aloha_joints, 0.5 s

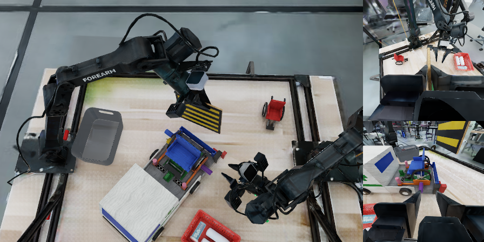R joints 39 89 42 -18 56 61, -63 -138 122, 52 69 -50, 80 -61 -1, 32. L joints 20 116 124 -56 30 31, 67 -56 316, -31 -70 -64, -90 43 -2, 5. Camera -309 -5 1013, 42 2 -91, 3 -100 -1
[0.341, 2.026, 2.162, -0.980, 0.532, 0.541, 0.06, 0.682, 1.550, 0.725, -0.312, 0.982, 1.070, 0.40]

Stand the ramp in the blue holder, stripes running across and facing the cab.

[0.312, 2.122, 2.068, -0.971, 0.608, 0.738, 0.00, 0.682, 1.550, 0.724, -0.312, 0.982, 1.070, 0.40]
